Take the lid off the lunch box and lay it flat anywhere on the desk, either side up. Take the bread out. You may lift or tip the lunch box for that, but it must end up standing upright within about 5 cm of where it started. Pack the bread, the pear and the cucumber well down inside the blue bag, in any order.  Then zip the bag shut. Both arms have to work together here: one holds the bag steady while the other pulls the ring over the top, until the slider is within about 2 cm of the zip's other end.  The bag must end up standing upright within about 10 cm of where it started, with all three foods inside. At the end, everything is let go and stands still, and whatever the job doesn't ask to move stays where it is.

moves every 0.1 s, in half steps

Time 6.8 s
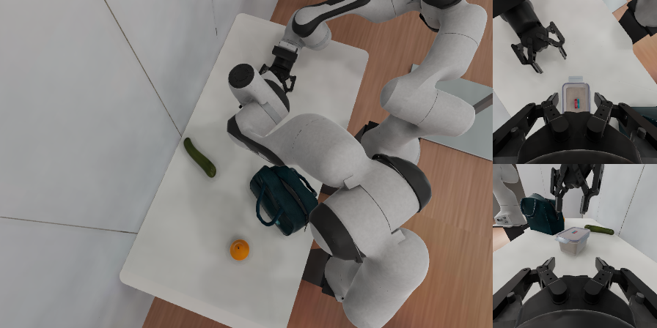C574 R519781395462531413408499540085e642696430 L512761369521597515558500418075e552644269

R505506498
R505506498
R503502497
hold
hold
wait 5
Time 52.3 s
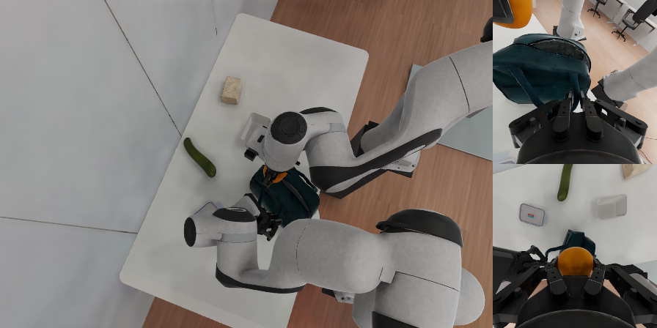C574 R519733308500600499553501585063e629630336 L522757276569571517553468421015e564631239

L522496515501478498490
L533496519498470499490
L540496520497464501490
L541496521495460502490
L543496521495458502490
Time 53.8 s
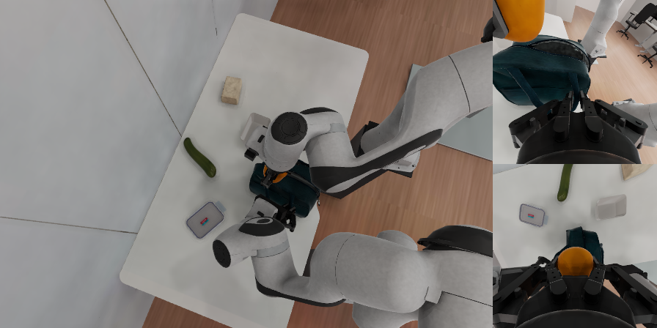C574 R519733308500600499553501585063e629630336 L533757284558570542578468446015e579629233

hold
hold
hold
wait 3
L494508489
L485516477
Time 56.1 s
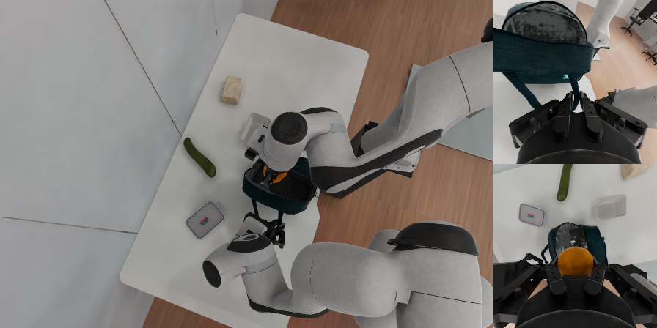C574 R519733309500600499553501585063e629630336 L525764272556571542579469447015e569630235

L503504497
L506498500
L506496502
L504494501
L504494501
L504494501
L504494501
L504494501
L502496501
L502496501
L502496501
L502496501
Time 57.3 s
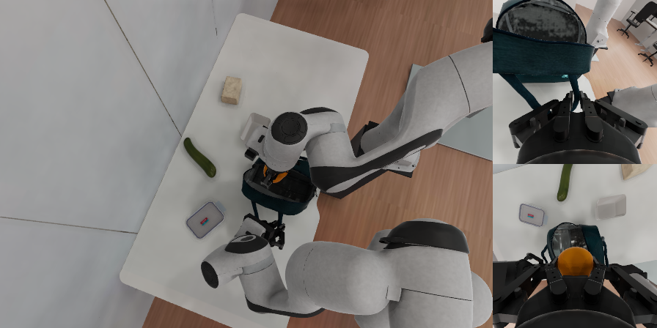C574 R519733309500600499553501585063e629630336 L525765272558570542578467446015e567630235

L502496501
L502496501
hold
hold
hold
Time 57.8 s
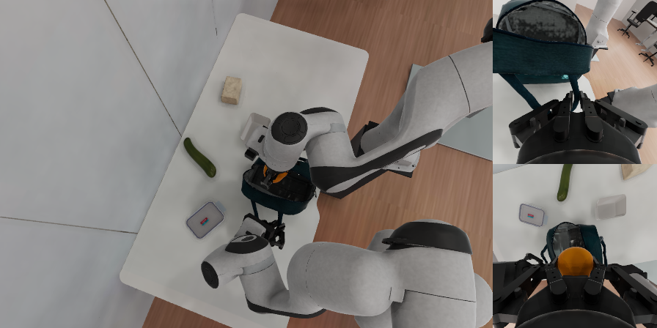C574 R519733309500600499553501585063e629630336 L525764272558570542578468446015e568630235

hold
hold
hold
hold
hold
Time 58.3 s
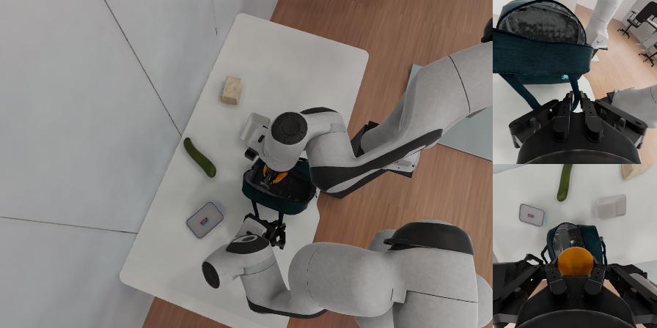C574 R519733309500600499553501585063e629630336 L526764272558570542578468446014e568630235

hold
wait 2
R492530503500492500490
R484558507500482500490
R477586508500474500490
R474604507497470497490
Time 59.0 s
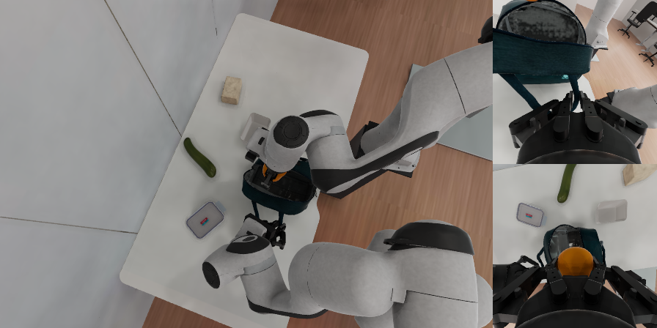C574 R518739311497600502547499588063e627630336 L526764272558570542578468447014e568630235

R471618508496474494490
R471622508494480493490
R475626509492486493490
R480626512492492493490
R486624509492496493490
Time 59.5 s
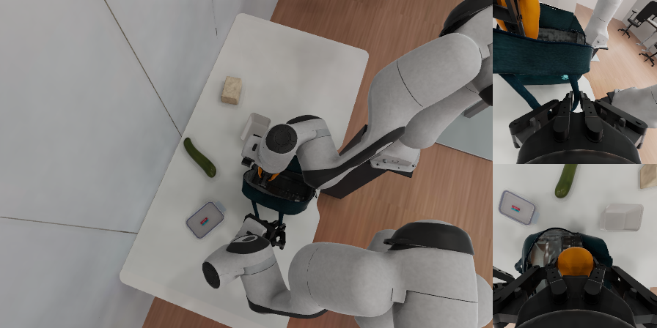C574 R516758315498600504538498593063e611631342 L526764272557570542578468447014e568630235

R490622505491500494490
R491616501491500494490
R491610501491502494490
R493600497491502494490
R494590493491504494490
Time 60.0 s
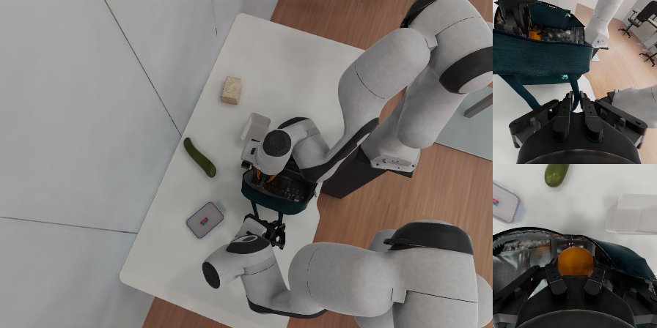C574 R515775318498600502537498593063e596634350 L525765272557570542578468447014e568630235

R494568489493504495490
R494546487495502496490
R495532491498502495490
R493524495498502495490
R495524496498502495514
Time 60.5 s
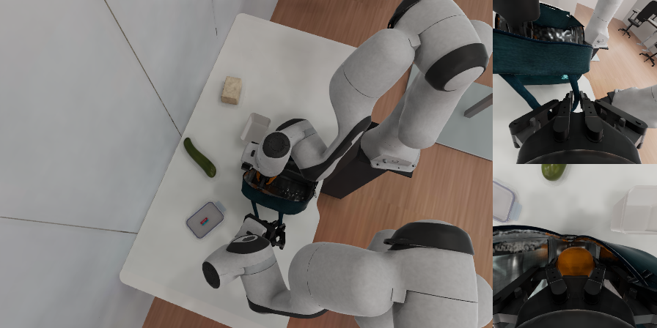C574 R515779317498600501537500593063e592636352 L526765272557570542578468447014e568630235

R495524496498502495513
R495524496498502495513
R495522496496502494512
R495522496496502494512
R497522497496502494511
R497522497496502494511
R497522497496502494511
R497522497496502494511
R497522497496502494511
R497522497496502494511
R497522497496502494511
R497522497496502494511
R497522497496502494511
R497522497496502494511
R497522497496502494511
R497522497496502494511
R497522497496502494511
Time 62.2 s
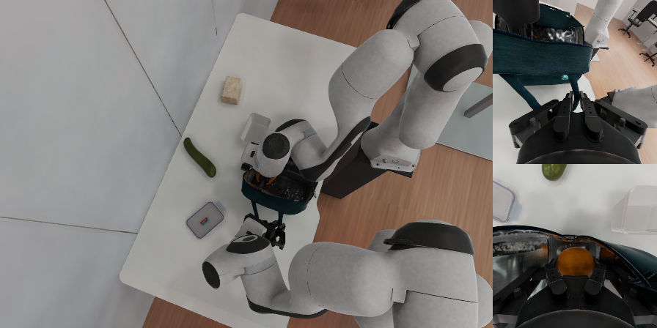C574 R515779317498600501537499593065e591636351 L525765272557571542578468447014e568630235

R499500497496502494460
R503480497496502494460
R509466495496502494460
R515452495498502495460
R511454498499500497460 L496502500
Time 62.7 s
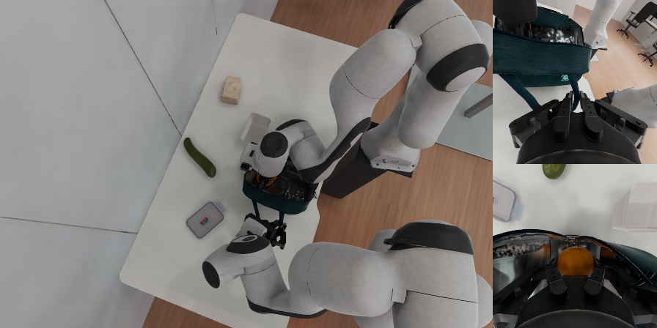C574 R515777315500600499538501592063e592636351 L526764272558570542578468446014e568630235

R512462503501498498460 L494504500
R511472504 L494504500
R512482507 L494504500
R512486507 L494504500
R512486507 L494504500
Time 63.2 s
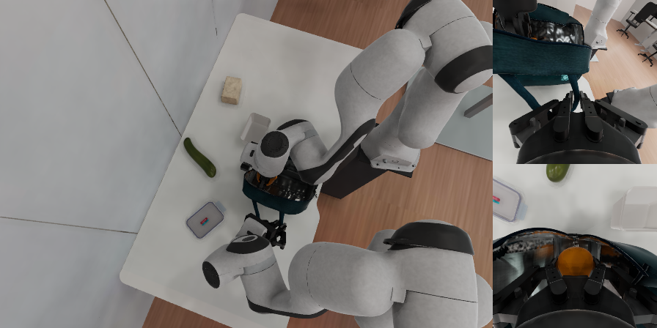C574 R516775315500600500538500593063e595634350 L526764272558570542578468446014e568630235

R510486506 L494504500
R509490506 L494502500
R507494505
R506498502
R504502500
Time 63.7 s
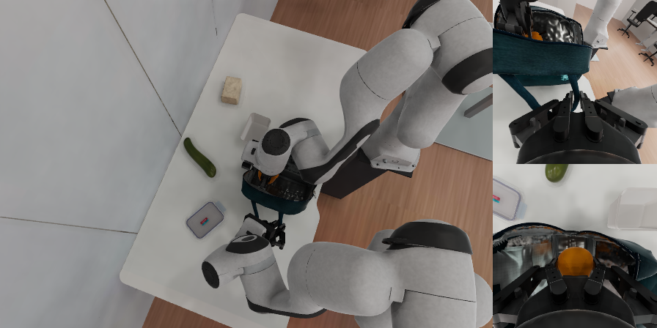C574 R517773316500600500537500593063e598633349 L525765272558570542578468446014e568630235

hold
R499504497
R497502497
R497502497
R497502497
R497502497
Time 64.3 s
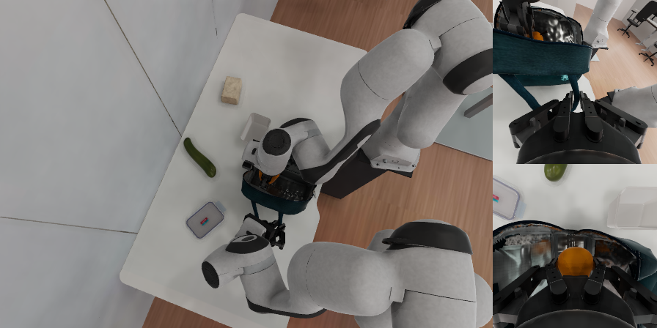C574 R517773316501600500537499593063e598633349 L525765272558570542578468446014e568630235

R497502497
R497502497
R497502497
R497502497
R497502497
R497502497
R497502497
R497502497
R498502495499530502490
R500504494499558502490
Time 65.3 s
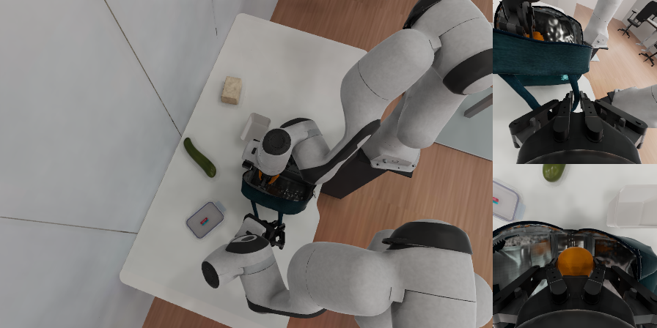C574 R517773316500600500543500590063e598633349 L525765272558570542578468447014e568630235

R503504493500582500490
R506506491500592500490
R507508492500596500490
R507510492500598500490
R507522492500576500490
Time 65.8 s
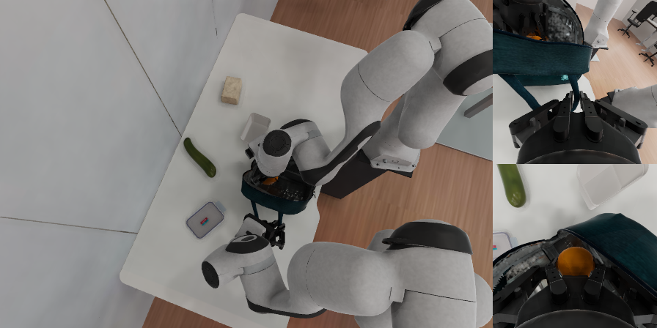C574 R517773315500600500585500553063e598634348 L525765272558570542578468447014e568630235

R509534495500556500490
R509546495500532500490
R507554498502518501490
R504544500502508501490
R502532501
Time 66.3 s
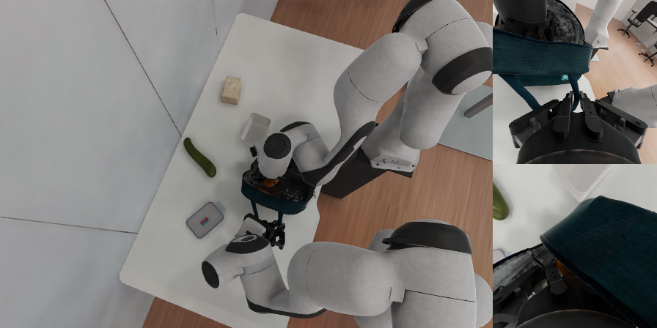C574 R519779314501600498593500536063e594635349 L525765272558570542578468447014e568630235

R502520501
R499510502
R497506503505500504514
R497504503505500504514
R499504502503500503514
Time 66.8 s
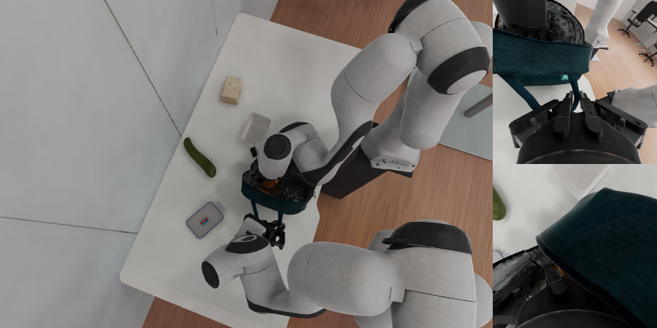C574 R518780314500600499593500536072e592636350 L525765272558570542578468447014e568630235

R502504501502500501509
R502504501
R502504501
R502504501
hold
